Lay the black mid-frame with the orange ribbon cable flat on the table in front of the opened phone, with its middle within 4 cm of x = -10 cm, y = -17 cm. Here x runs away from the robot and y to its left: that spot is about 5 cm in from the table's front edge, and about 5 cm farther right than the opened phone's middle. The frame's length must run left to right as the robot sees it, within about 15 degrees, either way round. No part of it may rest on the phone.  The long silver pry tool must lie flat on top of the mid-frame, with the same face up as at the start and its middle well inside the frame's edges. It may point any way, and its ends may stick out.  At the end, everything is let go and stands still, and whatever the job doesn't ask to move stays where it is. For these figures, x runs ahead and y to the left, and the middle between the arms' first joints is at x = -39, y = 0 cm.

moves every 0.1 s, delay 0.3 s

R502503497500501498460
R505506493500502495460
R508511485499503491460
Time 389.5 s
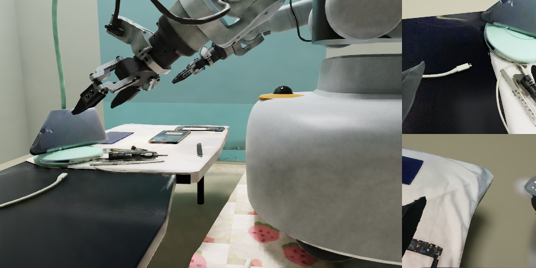C511 R475510515418556490488501599092e624443513 L454516379424560523531502595093e597458331

R510514480499503488462
R512516474499504486475
R513517472499505484485e487509501
R513518470499505484500e475490534
R513518472500503484500
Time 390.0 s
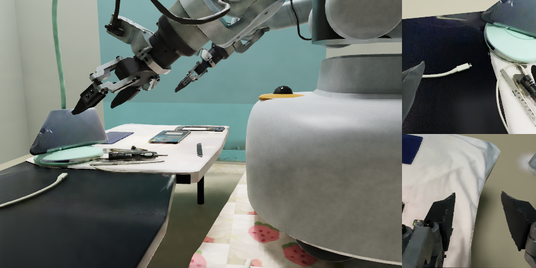C511 R480516510428569494494502600037e622444513 L454516379424560523531502595093e597458331

R516521473501502483500
R516521473501503483500e447486540
R514519476501503484500e449493527
R511516481501503486500
R508513486500502490500
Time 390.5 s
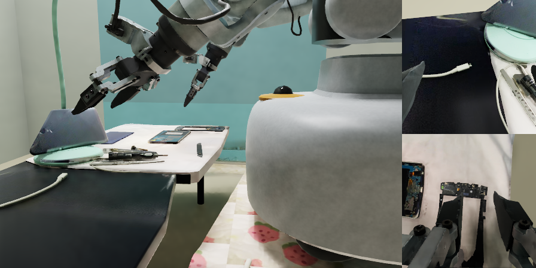C511 R488527496451587499506504600028e607441527 L454516379424560523531502595093e597458331

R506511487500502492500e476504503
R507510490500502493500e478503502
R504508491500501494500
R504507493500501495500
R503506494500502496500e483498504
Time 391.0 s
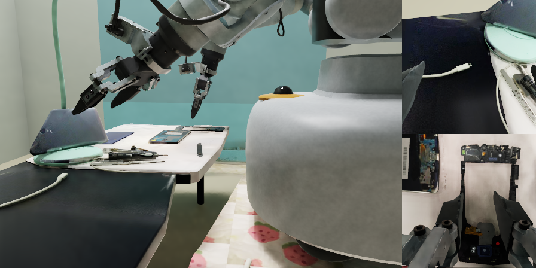C511 R494534488471596501512502599028e590441534 L454516379424560523531502595093e597458331

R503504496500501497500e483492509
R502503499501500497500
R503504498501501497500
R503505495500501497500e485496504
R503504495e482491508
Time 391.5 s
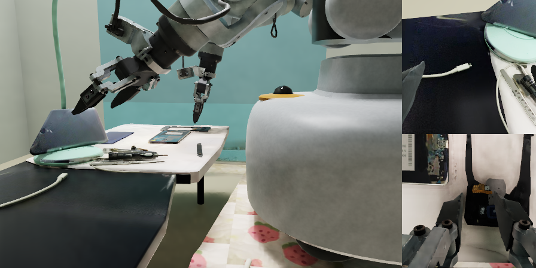C511 R496536485478598502514501599028e582441535 L454516379424560523531502595093e597458331

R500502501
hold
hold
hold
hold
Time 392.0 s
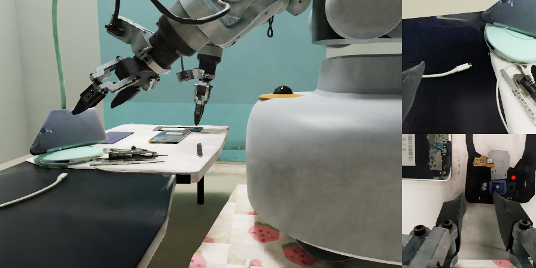C511 R497538483481598502515501599028e577439536 L454516379424560523531502595093e597458331

R496500505
R492500509
R485500518e484487510
R481501522500499499500e480483512
R484500521
R488501516
R490501512
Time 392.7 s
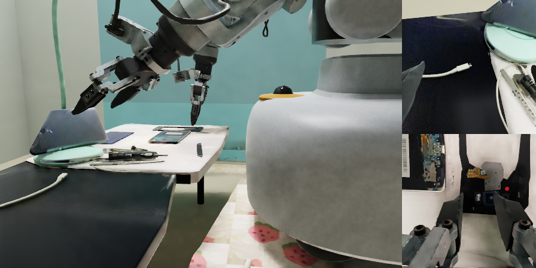C511 R493538487482598501514502599028e574437538 L454516379424560523531502595093e597458331

R490501513e485484509
R490500511e484481510
R493500512502499500500
R496501507
R497501505e492489505
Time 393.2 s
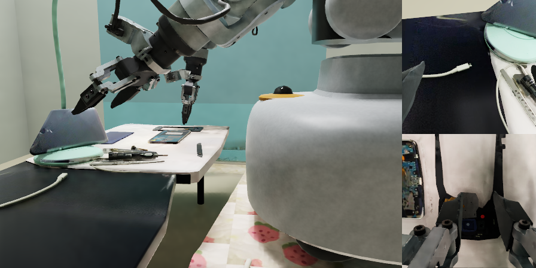C511 R487538493482598501514502599028e568432541 L454516379424560523531502595093e597458331

R495500506e489486506
R494499508
R495500508
R498501504
R500500502e497493503
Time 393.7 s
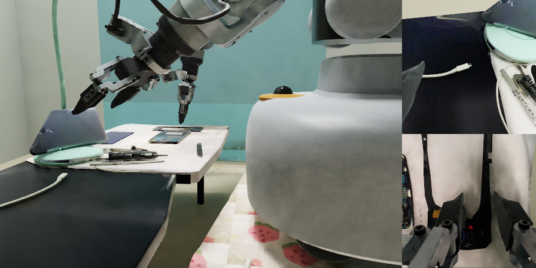C511 R484538496482598502513501599028e564427543 L454516379424560523531502595093e597458331

Re497493503
hold
hold
hold
R500502500
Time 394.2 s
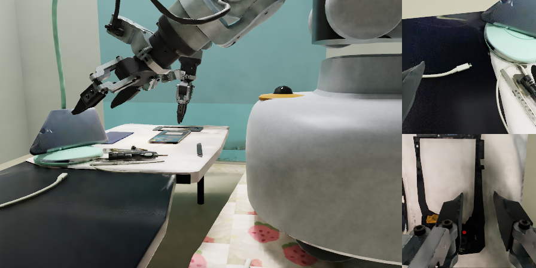C511 R483539498482598502513500599028e562425544 L454516379424560523531502595093e597458331

R501504500
R501505501
R502506501e493492503
R501506500e491490503
R500505503
R500504502
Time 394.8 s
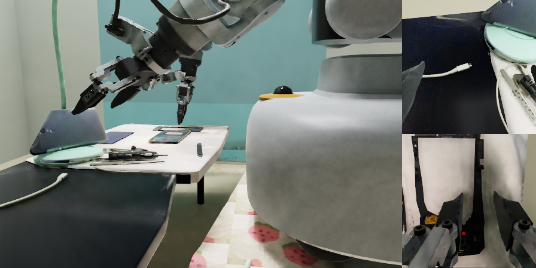C511 R483540498482598502514501599028e562425544 L454516379424560523531502595093e597458331

R500504501
R500503500e494494501
R500503500e492492502
R500502501
R500503502
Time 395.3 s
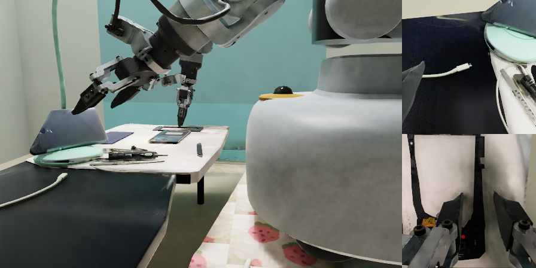C511 R483542498482598502514501599028e559423544 L454516379424560523531502595093e597458331

R500503501
R500500500
hold
hold
hold
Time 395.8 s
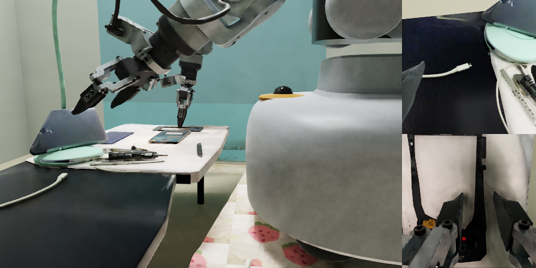C511 R483542498482598502513501599028e557422545 L454516379424560523531502595093e597458331

R500501499
R500502499
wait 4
R500502500500500500473
R500502500500500500473
R501501499500500500482
R501501500500500500488
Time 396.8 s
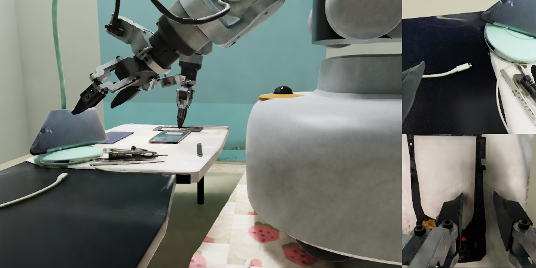C511 R483542498482598502513500599023e557422545 L454516379424560523531502595093e597458331

R501498500500500500488
R501494500500500500488
R500488500e497487505
R499484500e496484506
R499486499
R502490497
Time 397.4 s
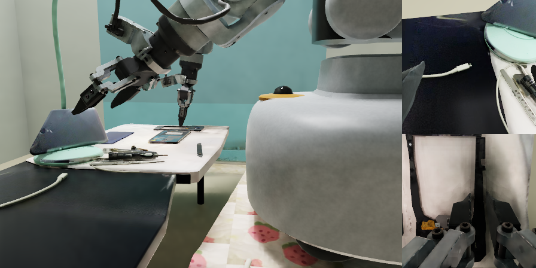C511 R484541498483598502514501599014e557421545 L454516379424560523531502595093e597458331

R501495498
R500498500
hold
hold
hold
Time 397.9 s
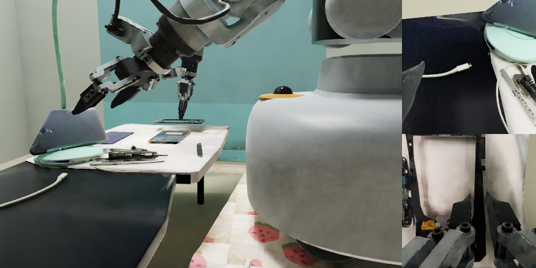C511 R484536497482598502513500599014e556417546 L454516379424560523531502595093e597458331

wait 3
R500499499500497500490
R501499497500494500490
R503500493500489500490
R506501490500485500490
R507501489499482500490e493488502
R507500489500481499490e490486502
R507500491501481499490
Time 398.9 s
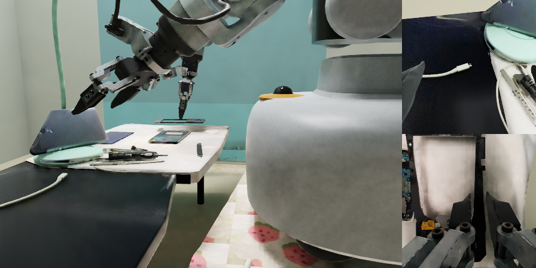C511 R484536495482598500502500600014e556416547 L454516379424560523531502595093e597458331

R507500487500480500490
R508501486499480500490
R508500487500481499490e485486500
R508500489500481499490e481483499
R505500488500480500490
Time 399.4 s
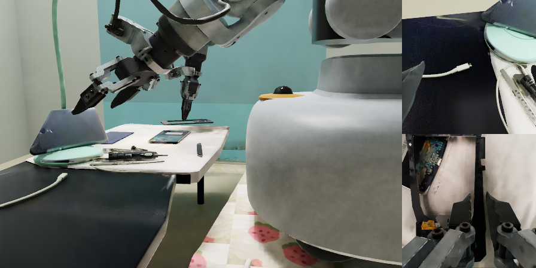C511 R487536489482598493467501594014e553412547 L454516379424560523531502595093e597458331

R507501489500481500490
R508501487500480500490
R508500487500480499490e478484495
R507500487500481499490e473481493
R505500490501480500490
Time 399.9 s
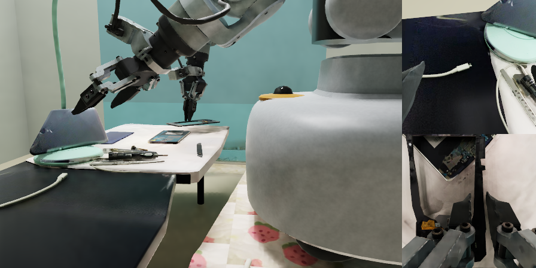C511 R490536484486598488437501578014e546406547 L454516379424560523531502595093e597458331

R507501490501480500490
R507501489500481500490
R507500488500481500490e475484488
R507500489500480500490e471482486
R506500490501479500490
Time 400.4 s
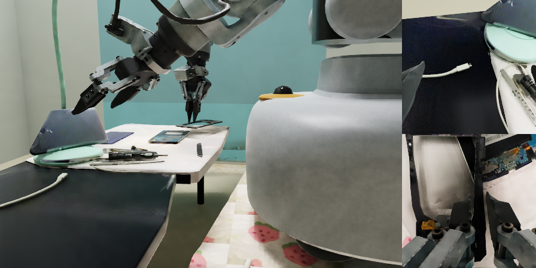C511 R493536478491598484414501551014e537400544 L454516379424560523531502595093e597458331

R507505491501483499490
R506507491501488500490
R504508493501491500490
R503505496500495500490e486495490
R502506499e488496491
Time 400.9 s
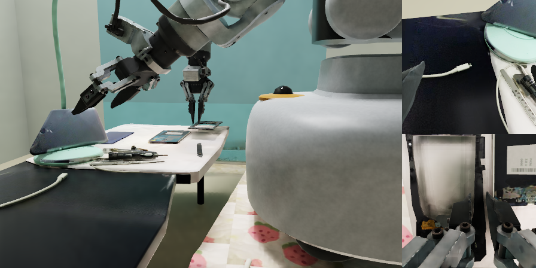C511 R496537471497598481402501521014e526394538 L454516379424560523531502595093e597458331

R500507503
R500508502
R501509501
R501509500
R501507500e492500493
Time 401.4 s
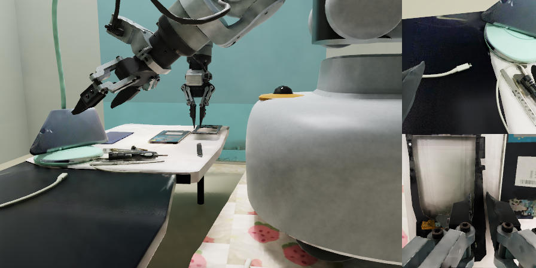C511 R497539470497598481401500514014e521394535 L454516379424560523531502595093e597458331

R500503500e493498494
R499501502
R499501502
hold
hold
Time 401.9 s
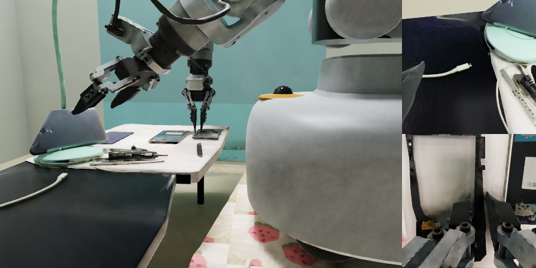C511 R497542469498598481401500515014e519395533 L454516379424560523531502595093e597458331

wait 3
R500500500500500500514
R500499500500500500509
R500493500500500500507
R500486499
R501482487500499499500e493486496
R502481476500498499500e487488490
R501488466500496500500
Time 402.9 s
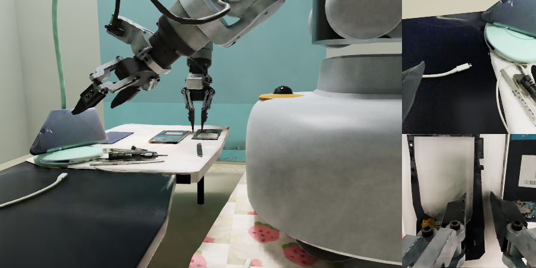C511 R497541470497598481401500514022e519394533 L454516379424560523531502595093e597458331

R502495462500495500500
R503499464499495500500
R503500465499496500500
R503501464500496500500e476502471
R502500465499496500500e475498467
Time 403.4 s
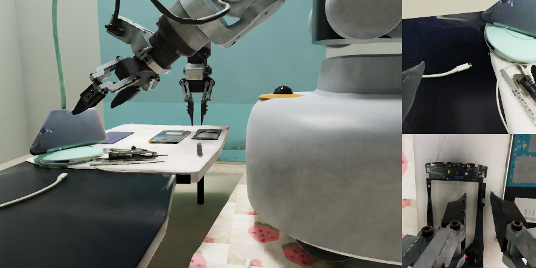C511 R497535457499598482400501510022e512391526 L454516379424560523531502595093e597458331

R500500468500495500500
R500501469501496500500
R500500466500496500500
R501500480e487496477
R500500485500498500500e488492478
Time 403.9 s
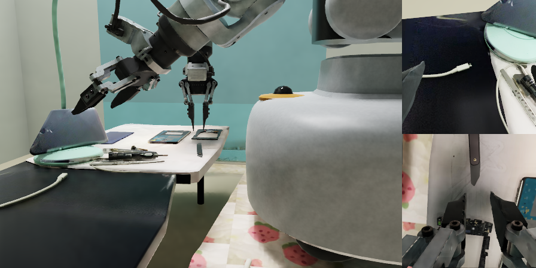C511 R498535440500598482400501503022e503393514 L454516379424560523531502595093e597458331

R499500487
R499500484500498501500
R500500486
R501500489e493497485
R500500492500499500500e494494485
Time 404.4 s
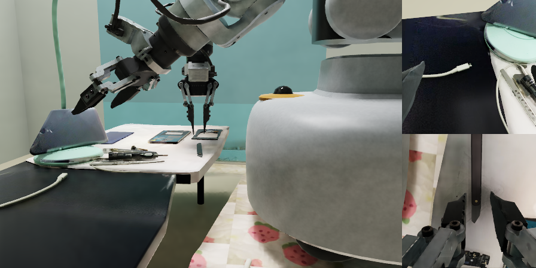C511 R498535430501598482400501499022e497393503 L454516379424560523531502595093e597458331

R498500494
R499501494
R501500493500499500500
R501500492
R500500494
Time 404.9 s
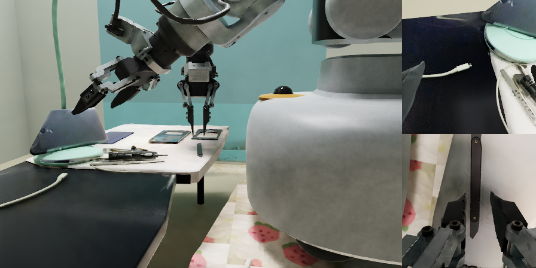C511 R498536425501598482400500497022e495393498 L454516379424560523531502595093e597458331

R500500496
Re498497496
hold
hold
hold
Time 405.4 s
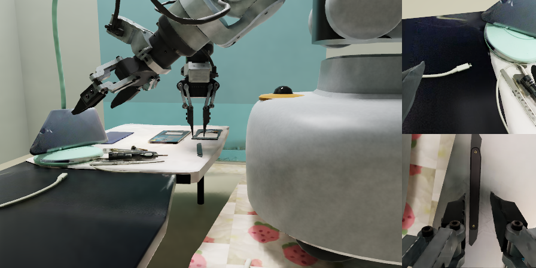C511 R498536423501598482400500496022e494394496 L454516379424560523531502595093e597458331

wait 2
R500504501
R501508502
R502507502
R502507501500501499500
R501507500
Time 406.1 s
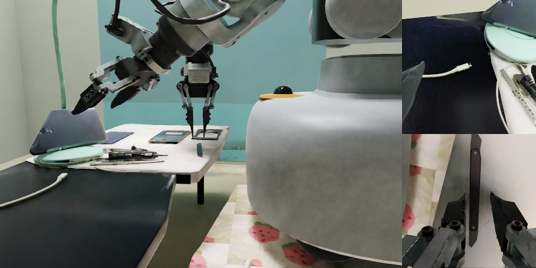C511 R498536423501598482400500496022e494393495 L454516379424560523531502595093e597458331

R502506501
R502506500
R501507500
R502507500
R502505500
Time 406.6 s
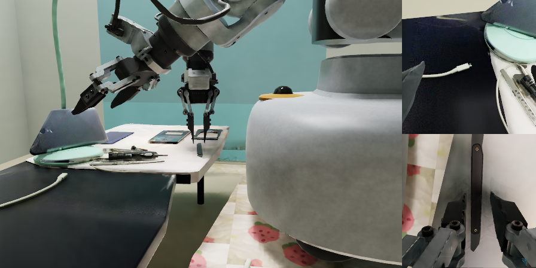C511 R498539423501598482400501497022e494396495 L454516379424560523531502595093e597458331

R502504500
R501503500
R501503500
R501503499
R502502499
